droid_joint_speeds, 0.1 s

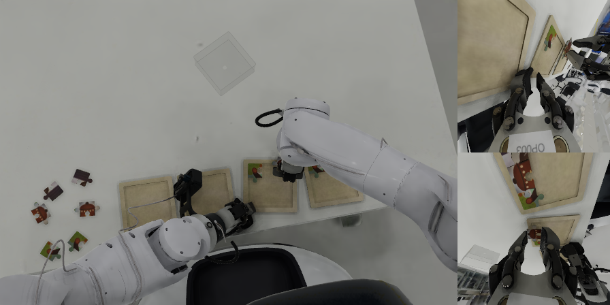R joints -44 -71 13 -61 131 25 -64, 422 -116 35, 2 1 -100, -96 29 -2, 26. L joints 45 -67 18 -71 -54 1 3, 348 -20 16, 30 -65 -70, 29 -64 71, 6. Camera 131 59 1392, 24 -4 -97, -18 -98 0

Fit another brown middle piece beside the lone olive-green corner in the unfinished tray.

[0.01, -0.09, -0.06, 0.07, -0.10, 0.08, 0.05, 0.80, 0.00, 0.00, 0.00, 0.00, 0.00, 0.00, 0.00, 0.93]
